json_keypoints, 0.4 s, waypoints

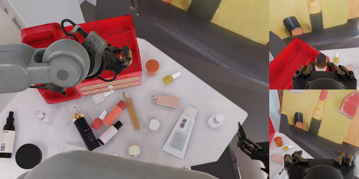R 303 -336 240, 80 20 -56, 26 -97 2, 89. L 426 50 269, 48 -33 -81, -55 -83 1, 33. Camera 108 -32 1107, 26 5 -97, 18 -98 0
{"right": {"points": [207.0, -359.9, 307.6, 289.1, -282.9, 238.9, 317.2, -388.6, 241.0]}, "left": {"points": [367.4, 89.5, 366.2, 411.0, 28.0, 269.1, 440.1, 72.1, 268.7]}}

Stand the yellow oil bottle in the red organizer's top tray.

{"left": {"points": [444.0, 114.6, 355.6, 495.0, 61.9, 258.6, 514.6, 95.3, 258.5]}}
